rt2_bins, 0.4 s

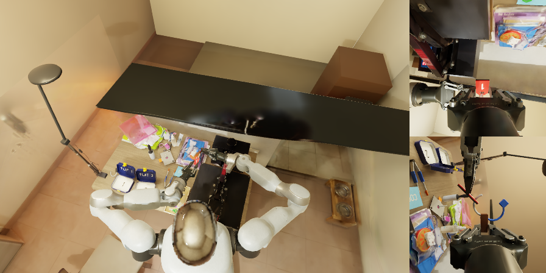R 573 -28 306, 44 88 -15, 20 6 98, 17. L 496 12 282, 85 -46 -26, 44 89 -15, 29. Camera -101 -20 1455, 56 -2 -83, -2 -100 1

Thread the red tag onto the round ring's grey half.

0 129 128 128 128 128 128 253 128 128 129 128 128 128 209
